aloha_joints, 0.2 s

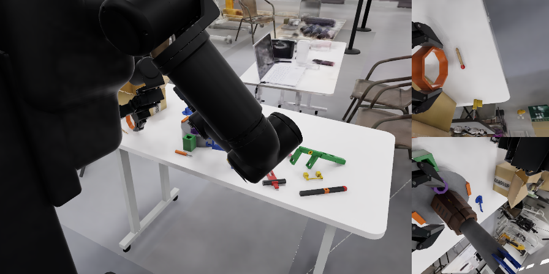R joints -20 -36 60 -110 -4 30 -6, 443 3 127, 71 55 -45, 71 -48 52, 68. L joints 93 159 35 -85 -34 -19 -72, 384 306 44, 16 68 -71, 18 69 70, 71. Camera -345 -555 631, 70 48 -52, 56 -83 -1
[1.622, 2.767, 0.603, -1.481, -0.598, -0.331, -1.265, 0.67, -0.356, -0.625, 1.043, -1.922, -0.072, 0.529, -0.104, 0.63]

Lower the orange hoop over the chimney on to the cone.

[1.585, 2.737, 0.623, -1.529, -0.599, -0.338, -1.295, 0.28, -0.356, -0.625, 1.043, -1.922, -0.072, 0.529, -0.104, 0.64]
